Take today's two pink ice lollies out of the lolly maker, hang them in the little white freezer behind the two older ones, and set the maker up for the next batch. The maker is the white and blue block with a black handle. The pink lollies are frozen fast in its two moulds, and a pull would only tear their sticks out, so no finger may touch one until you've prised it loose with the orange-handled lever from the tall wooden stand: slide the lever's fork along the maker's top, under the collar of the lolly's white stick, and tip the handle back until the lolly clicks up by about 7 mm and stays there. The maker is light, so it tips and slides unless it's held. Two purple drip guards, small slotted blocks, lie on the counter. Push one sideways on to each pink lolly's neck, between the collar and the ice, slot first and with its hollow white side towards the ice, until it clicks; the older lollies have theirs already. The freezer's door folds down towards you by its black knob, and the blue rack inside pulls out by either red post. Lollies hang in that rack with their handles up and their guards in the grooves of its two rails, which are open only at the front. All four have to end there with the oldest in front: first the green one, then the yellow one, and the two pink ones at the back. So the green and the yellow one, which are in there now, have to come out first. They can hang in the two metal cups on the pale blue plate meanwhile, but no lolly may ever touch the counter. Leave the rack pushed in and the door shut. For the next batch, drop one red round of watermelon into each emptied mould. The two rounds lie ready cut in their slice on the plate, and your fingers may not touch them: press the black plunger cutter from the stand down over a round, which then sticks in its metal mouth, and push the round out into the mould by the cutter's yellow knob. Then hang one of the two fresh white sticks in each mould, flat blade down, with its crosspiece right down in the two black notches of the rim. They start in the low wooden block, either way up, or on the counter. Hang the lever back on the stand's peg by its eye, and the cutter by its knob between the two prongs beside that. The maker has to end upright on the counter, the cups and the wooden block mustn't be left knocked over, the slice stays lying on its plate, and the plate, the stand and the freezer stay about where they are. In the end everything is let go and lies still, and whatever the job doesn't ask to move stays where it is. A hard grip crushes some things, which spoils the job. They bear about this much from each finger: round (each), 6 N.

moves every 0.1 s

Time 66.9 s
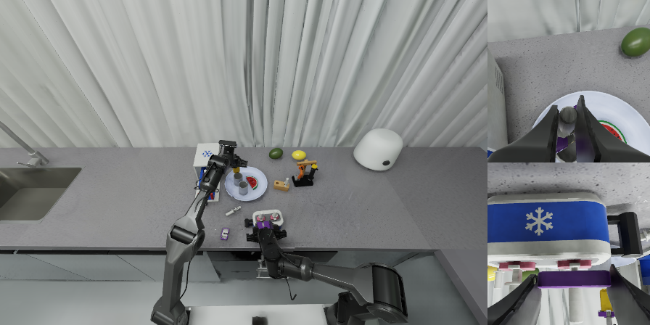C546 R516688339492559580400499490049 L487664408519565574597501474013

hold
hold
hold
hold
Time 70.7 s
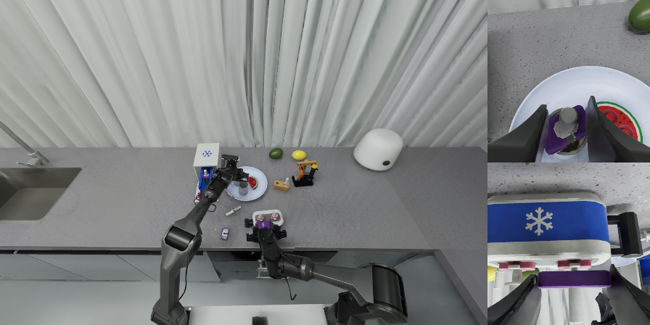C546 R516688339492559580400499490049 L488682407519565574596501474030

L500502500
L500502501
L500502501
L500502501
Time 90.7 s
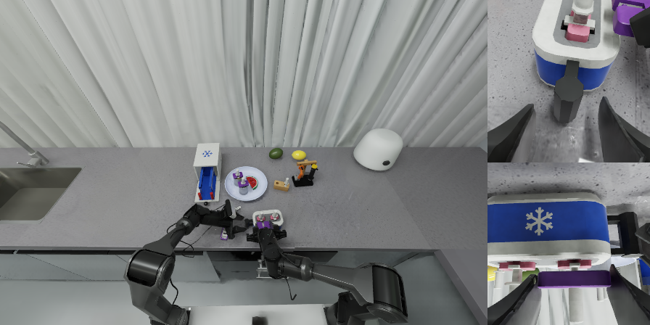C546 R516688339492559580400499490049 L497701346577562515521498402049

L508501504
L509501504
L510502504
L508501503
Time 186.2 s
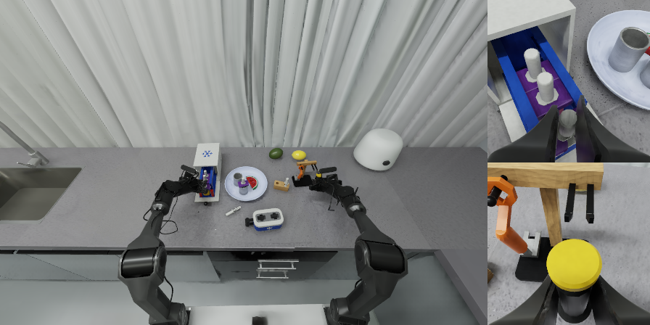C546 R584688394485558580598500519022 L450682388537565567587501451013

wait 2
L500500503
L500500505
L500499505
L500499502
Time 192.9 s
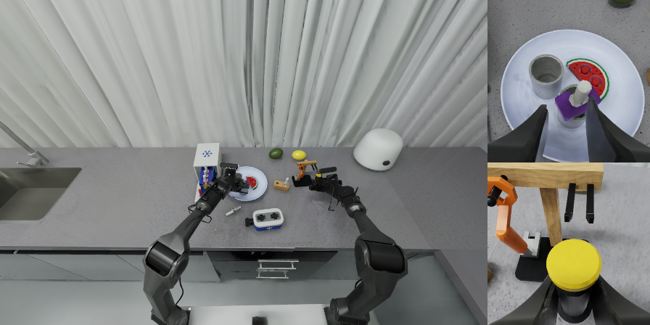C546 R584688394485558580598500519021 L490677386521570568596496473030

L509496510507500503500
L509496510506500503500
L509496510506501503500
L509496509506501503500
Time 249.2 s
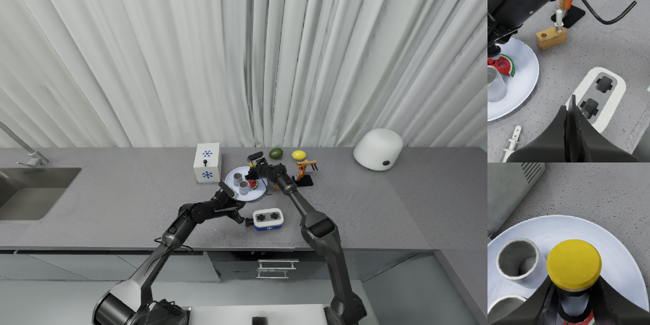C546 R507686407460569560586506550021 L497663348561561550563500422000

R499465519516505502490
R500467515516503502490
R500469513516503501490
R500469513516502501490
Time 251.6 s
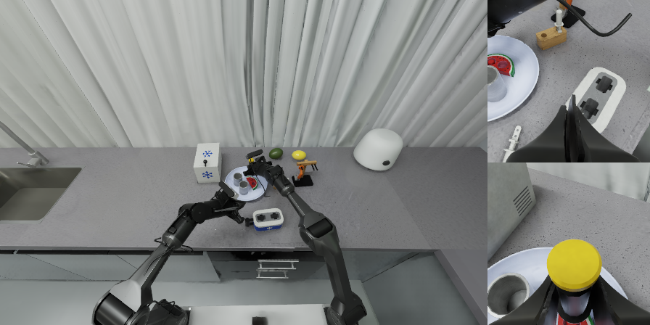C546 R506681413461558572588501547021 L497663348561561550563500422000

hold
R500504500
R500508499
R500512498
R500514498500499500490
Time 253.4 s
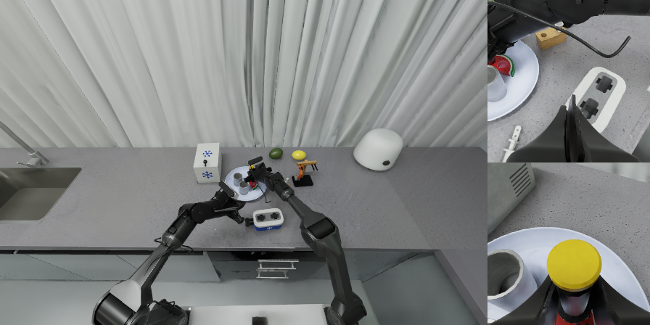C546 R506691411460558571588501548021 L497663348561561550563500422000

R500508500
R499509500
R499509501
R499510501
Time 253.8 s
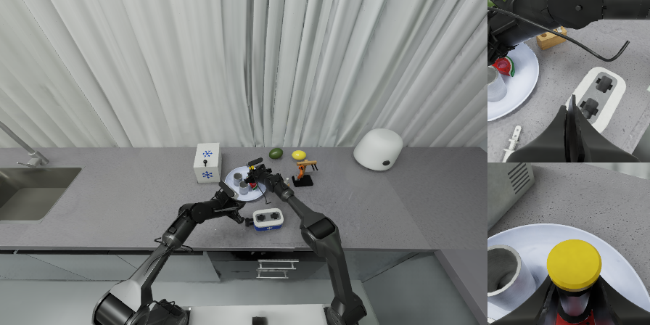C546 R506692411460558571588501548021 L497663348561561550563500422000

R499509501
R499508500
R500507500
R499507500
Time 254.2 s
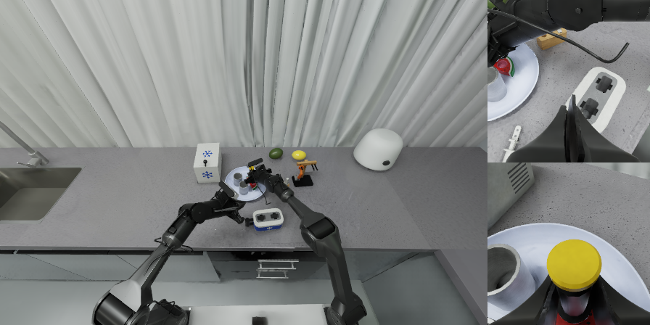C546 R506693411460558571588501548021 L497663348561561550563500422000

R499506500
R499506500
R500506500
R499505500
R500505500
R500504500
R500504500
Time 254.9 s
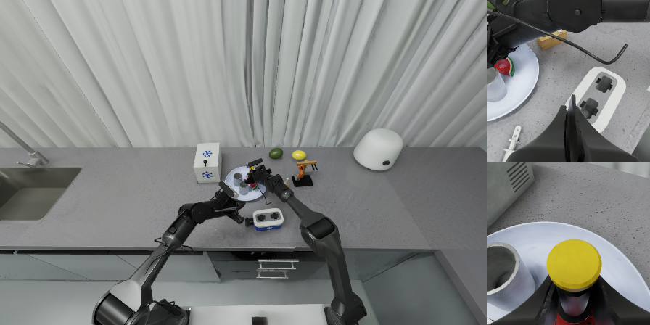C546 R506694411460558571588501548021 L497663348561561550563500422000

R500503500
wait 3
R500494500
R500488499
R500483499
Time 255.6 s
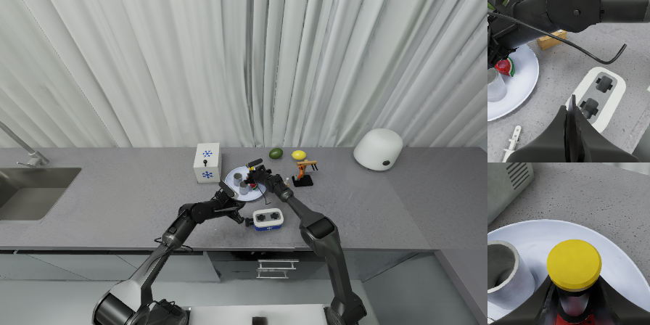C546 R506694411460559570588501548021 L497663348561561550563500422000

R500478499
R500480500
R500484500
R503481495
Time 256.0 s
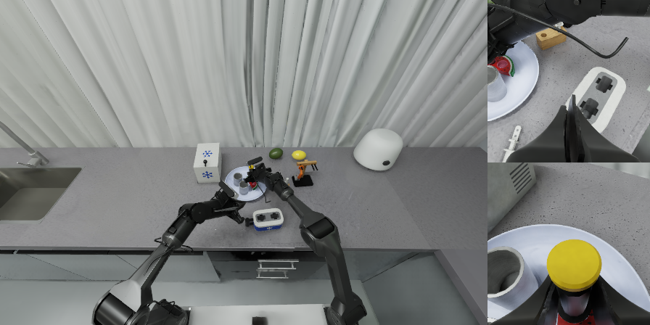C546 R506692411460560570588502548021 L497663348561561550563500422000

R506475490
R509470477500497499490
R511468467499495498490
R509474470499494497490
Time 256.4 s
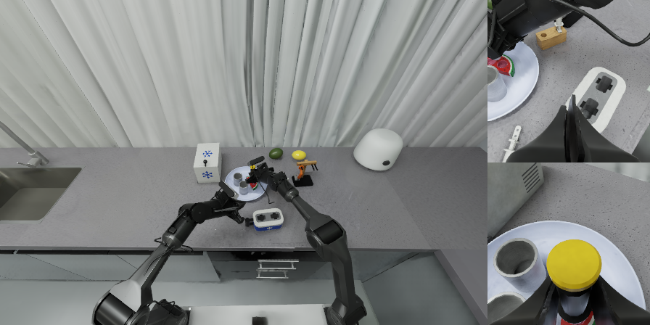C546 R508685404459561568586501551021 L497663348561561550563500422000

R507481467497491497490
R507489463496488496490
R507494462495488496490
R507494461496487497490
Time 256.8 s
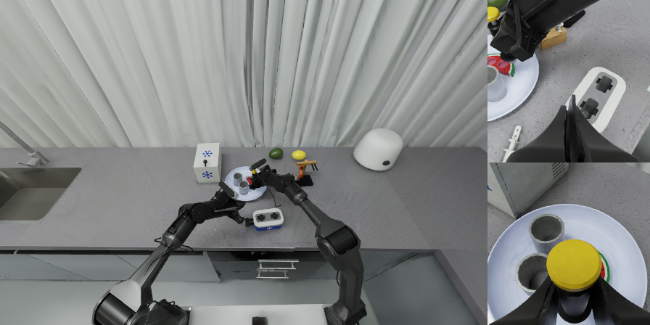C546 R509680393453564560578499562021 L497663348561561550563500422000

R506494458496486498490
R506496461496486498490
R505497459496485499490
R505499457496484500490
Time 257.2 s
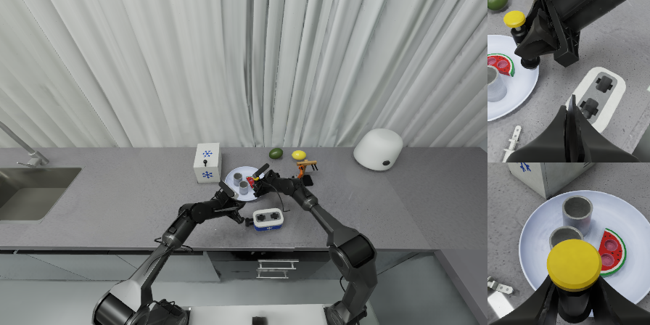C546 R511677380446566552568498574021 L497663348561561550563500422000

R504500459496485501490
R503501457496484502490
R502501455496483503490
R501503457496484504490
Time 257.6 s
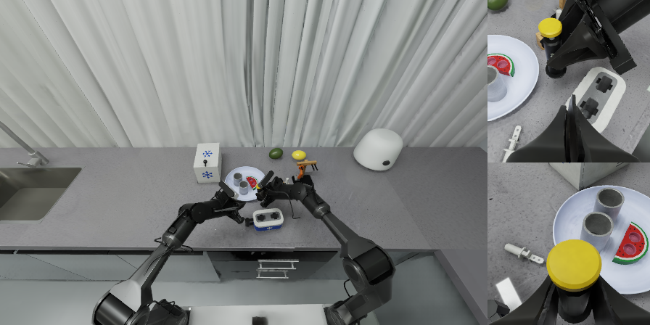C546 R513675369439565544556497583021 L497663348561561550563500422000

R500504459497485505490
R499505462496487506490
R498506466496488506490
R497506470495489506490
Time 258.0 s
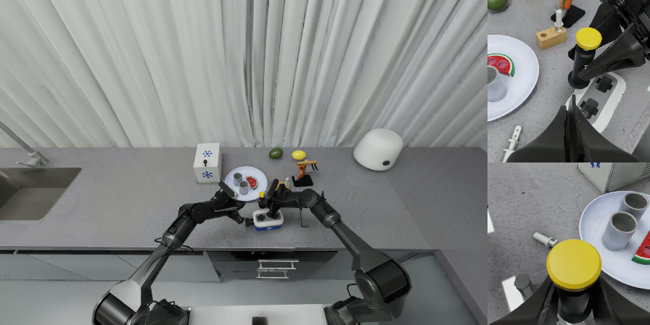C546 R515673358431561539545495589021 L497663348561561550563500422000

R497507475494491505490
R496512481493493504490
R495516485492494504490
R494519488491495504490
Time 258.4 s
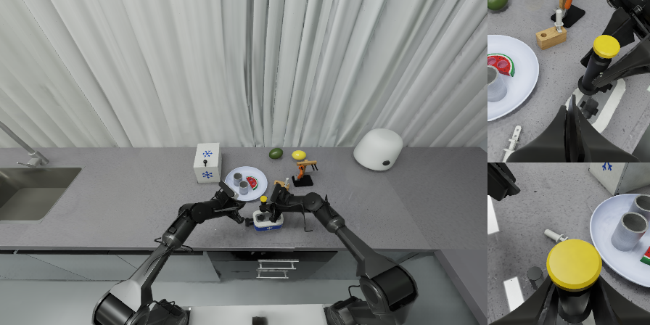C546 R516674354428559536540493591021 L497663348561561550563500422000

R494518489491495504490
R494517490492496504490
R494518490492496504490
R494516491492497504490
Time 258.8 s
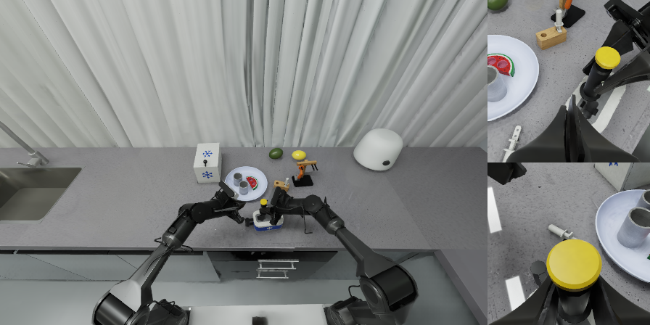C546 R516677352427559535539493592021 L497663348561561550563500422000

R494512492492497504490
R494510493492497504490
R494509493491497504490
R494509492491497504490
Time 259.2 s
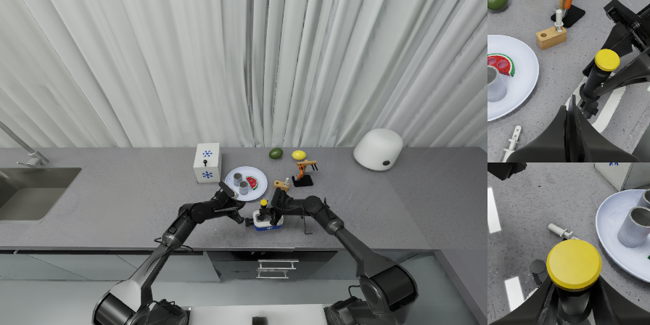C546 R516677352427559535539493592021 L497663348561561550563500422000

R494509492491497504490
R495509493492497503490
R496508494494497501490
R497506496496498500490
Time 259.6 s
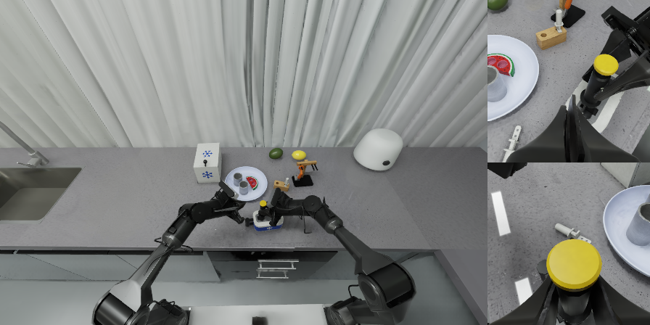C546 R515679351425559531538499593021 L497663348561561550563500422000

R498503497
R499501499
hold
hold
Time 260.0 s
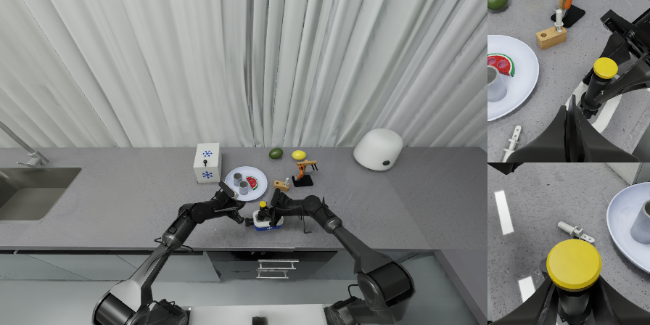C546 R514679351425559529537501593021 L497663348561561550563500422000

hold
hold
R499500499 L508499501500504500500
R499502499500499501490 L516497501501509500500
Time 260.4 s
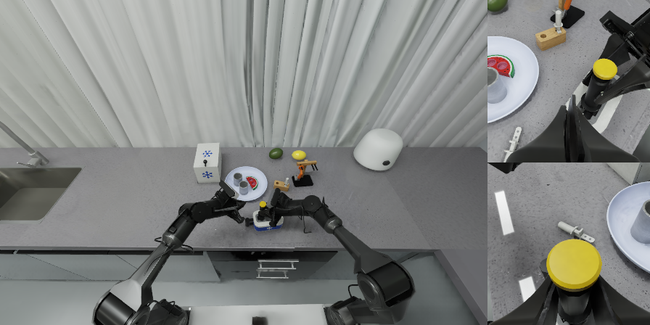C546 R514679351425559529537501593021 L497663348561561550563501422000

R499502499 L526494499501516499500
R499502499 L534493497500520498500
L539491495500523498500
L540490495500524498500
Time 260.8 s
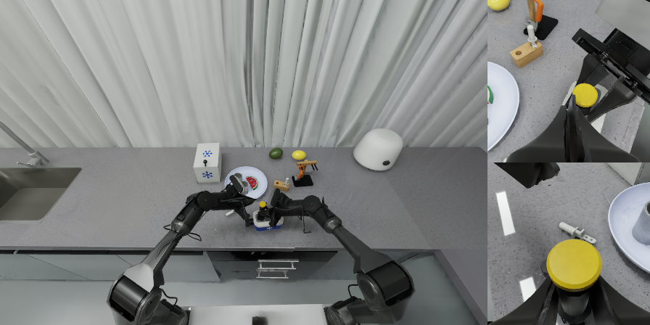C546 R514680351424559529537501593021 L507661350571560537545502411000

L535494494500522498500
L532498491499520498500
L522506491498514497500
L514510492498508497500
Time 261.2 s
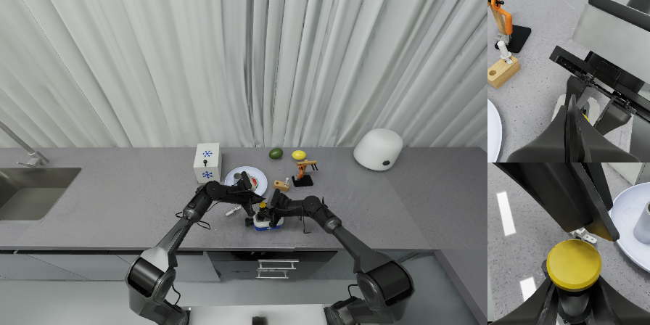C546 R514680351424559529536501593021 L514662352576560524528503404000

L509510492498505497500
L506509493498503498500
L505509494498502498500
L504508494497502497500
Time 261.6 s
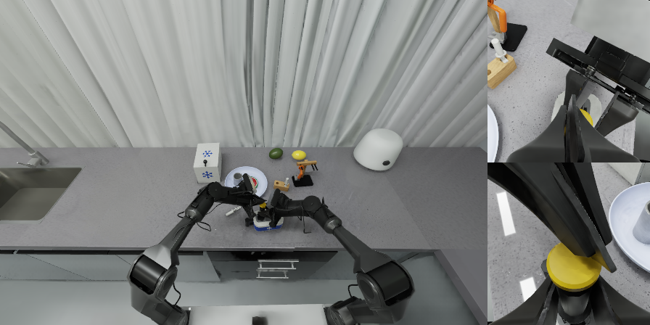C546 R514680351424559529536501593021 L515666352576560523526504404000

L504507493497502497500
L504507493497501497500
L504508493497501498500
R500498500 L503506493497501498500
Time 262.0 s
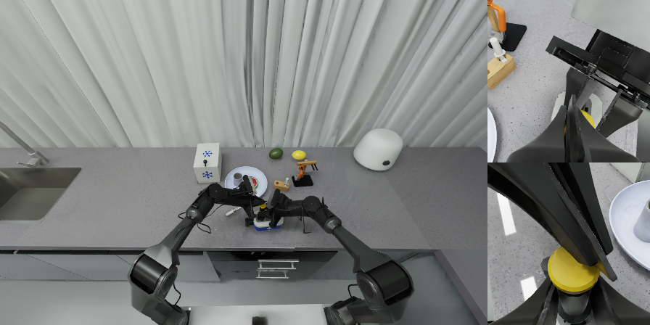C546 R514680351424559528537502593021 L516667352577559524526504404000

R500498500 L503504493497502498500
R500498500 L503503492496502498500
R500498499 L503503491496502498500
R499498499 L503503491496502498500
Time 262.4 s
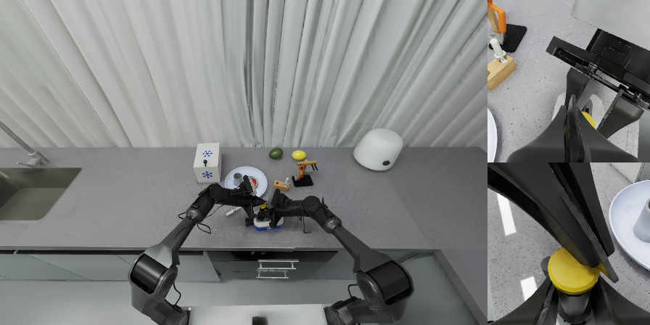C546 R514681351424559528537502593021 L516668352578559523526504404000

R500498500 L503503491496502499500
R500498500 L502502492497501499500
R500498500 L502501493
L501500495
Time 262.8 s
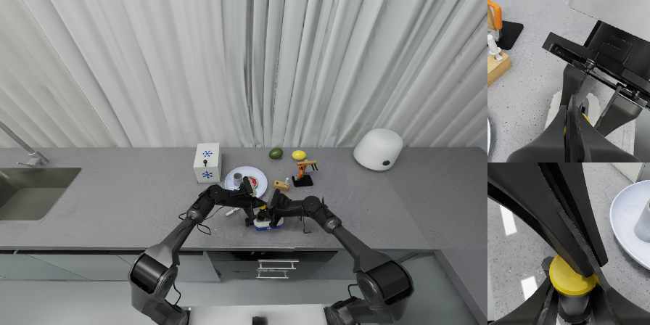C546 R514681350424559528536502593021 L516669351578559522526502403000

L501498496
L501498497
L500498497
L500498497
L500498498
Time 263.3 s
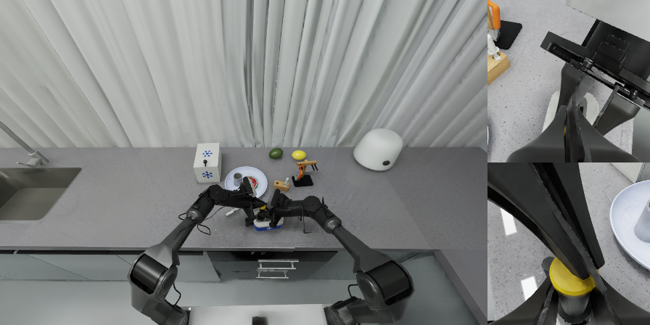C546 R514680350424559528536502593021 L516669351578559522526501403000

L501498499
L500499499
hold
hold
hold
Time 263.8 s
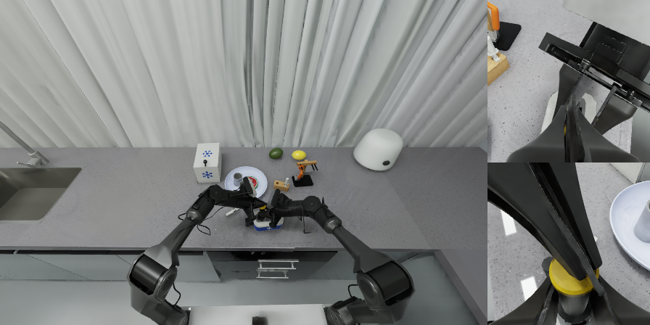C546 R514680350424559528536502593021 L516668351578558521525501403000

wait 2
L500491500
L500481500
L495470499500497500500
L490466499500494501500
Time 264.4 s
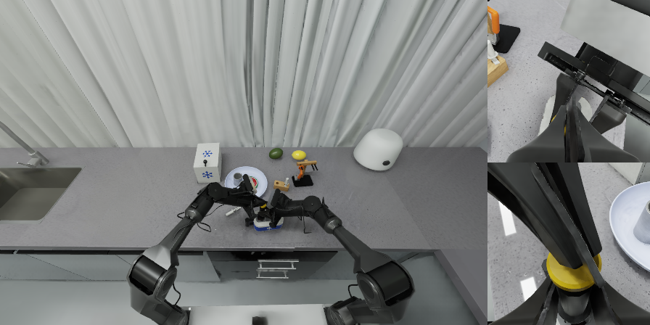C546 R514680350424559529536502593021 L516664350578559521527499404000

L478479500500487501500
R500502500 L468491502501480501500
R500502500 L461503504502476501500
L459508509502473502500
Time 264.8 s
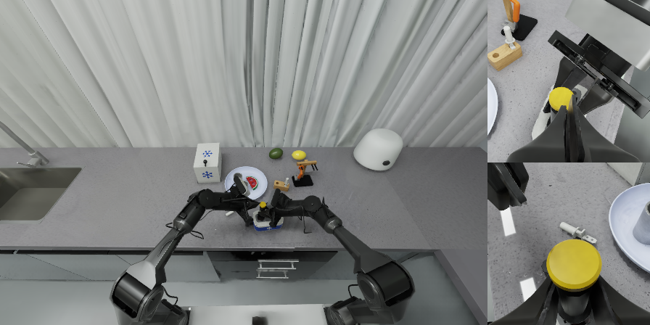C546 R514680350424558529536501593021 L507661345572561532542497410000

R501493501 L461509512502474502500
R502485502500501500490 L463508513503476502500
R515485509500508500490 L475504514504483501500
R528490516500513499490 L485500515504490501500
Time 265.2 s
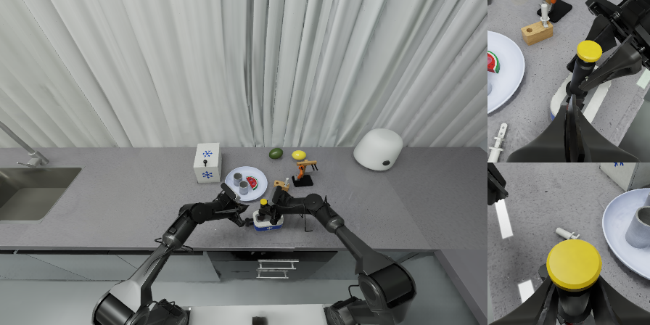C546 R516675352425558532540501592021 L498664344564563545560496420000

R527496516499513499490 L492498515505494501500
R530501519499514499490 L494498515505495501500
R533503523500516500490 L494498515505496501500
R533504522500516500490 L495498515505496501500
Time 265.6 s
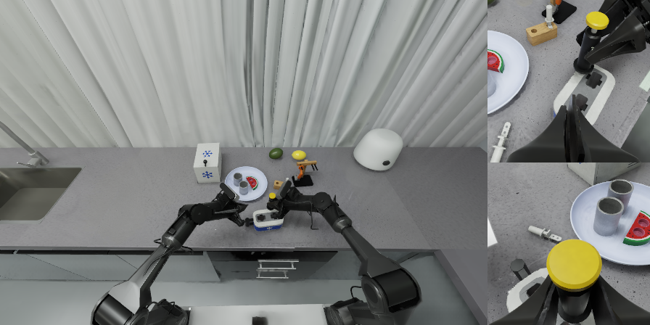C546 R524674357429558541551501586021 L498664345563562546561497421000

R535506523500517500490 L496498513504497501500
R536506524500518500490 L497499509503498501500
R534506523500516500490 L498500506
R536506524499517500490 L500501504
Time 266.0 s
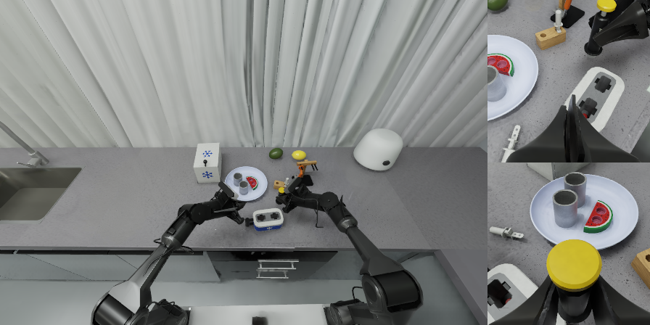C546 R535675365438557554566500575021 L497663348561561550563500423000

R538508525499517500490 L500501502
R537509525499517501490
R538512526499517500490
R539513527498517500490
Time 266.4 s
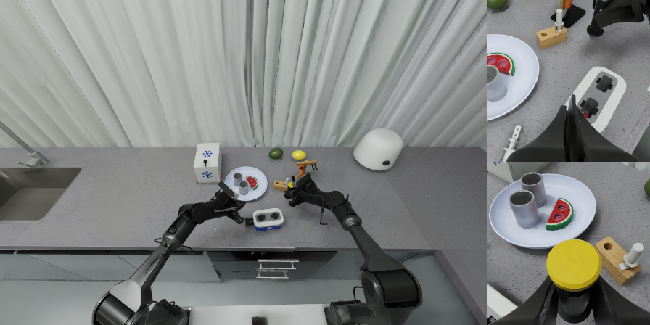C546 R546676372448557563577501563021 L496663348561561550563500423000

R539513527498517500490
R540512528499516500490
R542510528500516499490
R541509527500516499490
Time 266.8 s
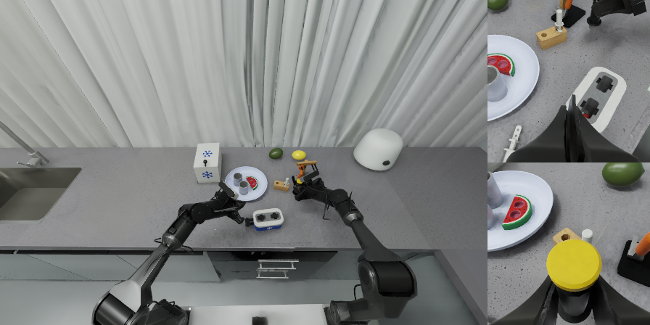C546 R558680380458558570586502550021 L496663348561561550563500422000

R541509527500516499490
R542509528500516499490
R540509525500514498490
R539509524500513498490
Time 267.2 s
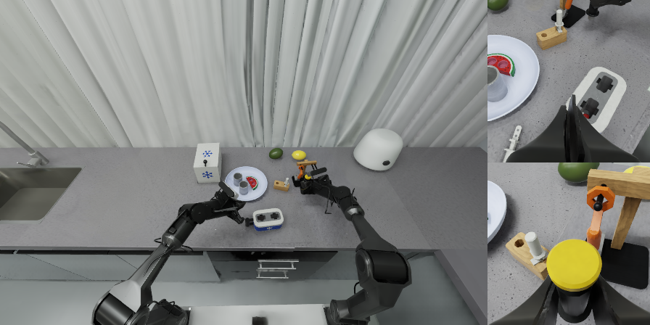C546 R569683388468559574593505536021 L496663348561561550563500422000

R535508521501512497490
R531507518501511497490
R527505515501509496490
R521501511502507497490
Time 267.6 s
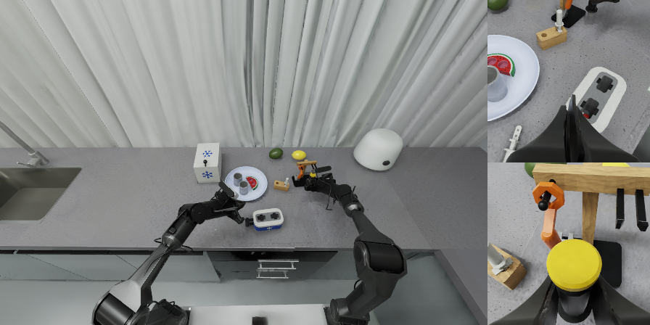C546 R575686393475559576596505528021 L496663348561561550563500422000

R519500509502506496490
R517500508502505496490
R517499509502505496490
R516499508502505497490
